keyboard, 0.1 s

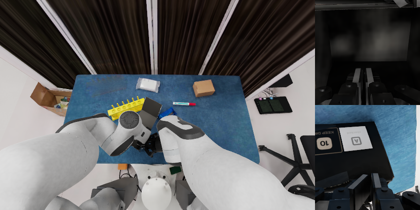R -68 778 100, -76 65 4, -28 -26 -92, 7. L -134 808 165, -11 99 5, -50 -1 -87, 4. Camera 876, 0 92 39, 100 0 0

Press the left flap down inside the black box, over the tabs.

-
